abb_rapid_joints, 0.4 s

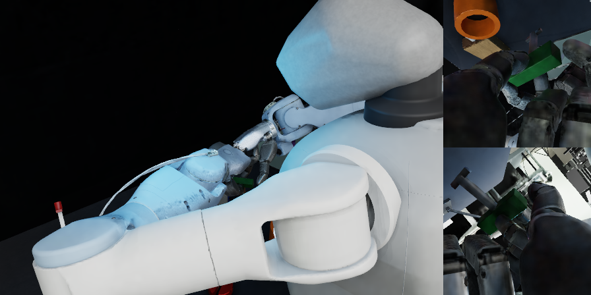R joints 68 -50 13 101 -87 19 18, 355 -12 189, -44 59 -67, -83 -56 5, 70, tips -63 -52 201, -61 -133 201, -27 -76 98, -7 -80 92, 11 -87 83. L joints 81 -58 -5 121 -130 -3 1, 349 -3 192, 22 -41 -89, 51 -72 46, 12, tips -44 85 193, -44 107 194, -22 76 100, -3 78 94, 16 85 83. Camera -194 547 797, 63 -56 -55, -66 -75 0
T_ROB_R: MoveAbsJ [67.8,-50.4,12.8,100.6,-86.9,18.5,18.1], vmax, fine, tool0;
T_ROB_R: g_MoveTo 69.8;
T_ROB_R: Set_thumb [-62.8,-52.0,200.6];
T_ROB_R: Set_index [-61.0,-133.2,201.5];
T_ROB_R: Set_middle [-27.3,-75.6,98.0];
T_ROB_R: Set_ring [-7.1,-79.9,92.4];
T_ROB_R: Set_little [10.7,-87.2,83.2];
T_ROB_L: MoveAbsJ [81.0,-57.8,-5.4,121.2,-129.7,-2.8,0.9], vmax, fine, tool0;
T_ROB_L: g_MoveTo 12.5;
T_ROB_L: Set_thumb [-44.0,85.3,193.0];
T_ROB_L: Set_index [-44.1,107.4,193.6];
T_ROB_L: Set_middle [-22.1,75.8,99.6];
T_ROB_L: Set_ring [-2.7,77.7,94.4];
T_ROB_L: Set_little [15.7,84.6,83.3];

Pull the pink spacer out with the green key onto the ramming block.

T_ROB_R: MoveAbsJ [71.8,-52.9,15.6,101.7,-82.9,23.9,18.4], vmax, fine, tool0;
T_ROB_R: g_MoveTo 72.8;
T_ROB_R: Set_thumb [-62.6,-52.6,200.6];
T_ROB_R: Set_index [-60.7,-132.6,201.5];
T_ROB_R: Set_little [10.6,-87.3,83.2];
T_ROB_L: MoveAbsJ [83.4,-59.1,-3.4,123.5,-126.5,-0.1,1.9], vmax, fine, tool0;
T_ROB_L: g_MoveTo 0.0;
T_ROB_L: Set_little [15.7,84.7,83.2];
